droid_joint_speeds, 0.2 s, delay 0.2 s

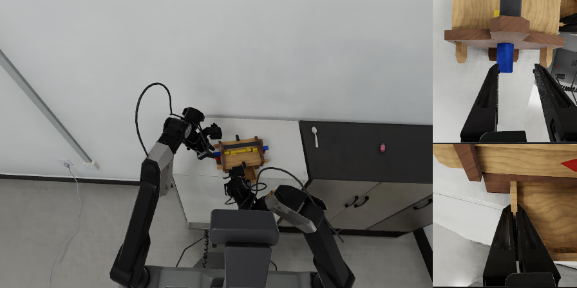R joints 52 128 -53 -41 -34 19, 368 -7 19, 84 21 -50, 24 -97 -1, 5. L joints -21 139 -139 66 -29 50, 432 78 103, 11 -57 -81, -97 -23 4, 34. Camera -84 50 927, 56 2 -83, 3 -100 0

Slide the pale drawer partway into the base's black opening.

[0.00, 0.00, 0.00, -0.01, 0.00, 0.00, 1.00, 0.00, 0.00, 0.00, 0.00, 0.00, 0.00, 0.67]
